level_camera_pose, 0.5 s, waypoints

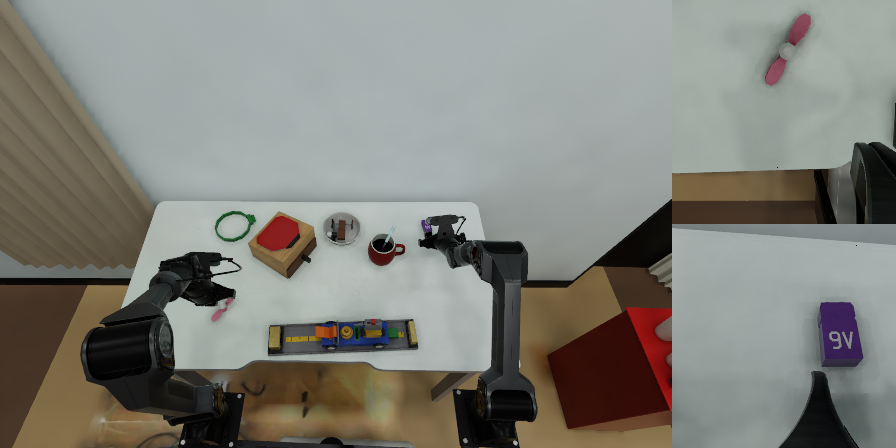R 316 1022 660, -9 65 76, 99 0 13, 45. L -321 864 361, 1 99 14, 100 0 -4, 0. Camera 1065, -1 82 57, 100 1 0
R579755415491565576599500513045 L420716340501599514600500496000

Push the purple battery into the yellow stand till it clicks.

R578759419490565576599500514046 L430720339497599517595508470040
